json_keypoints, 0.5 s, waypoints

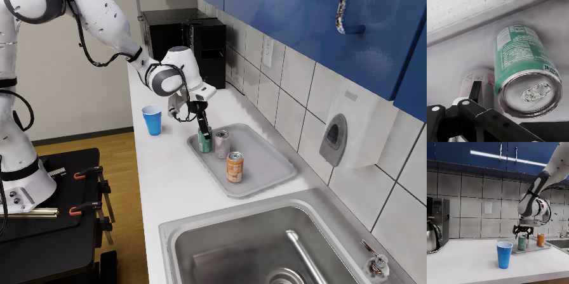R 638 44 87, 25 -4 -97, 19 98 0, 87. Camera 392 -842 676, 24 79 -57, 95 -30 -1
{"arm": {"points": [608.6, 48.8, 203.4, 628.2, -9.0, 87.0, 648.2, 96.3, 87.4]}}

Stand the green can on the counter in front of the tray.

{"arm": {"points": [606.4, 48.1, 188.5, 625.9, -9.8, 72.1, 646.1, 95.5, 72.5]}}
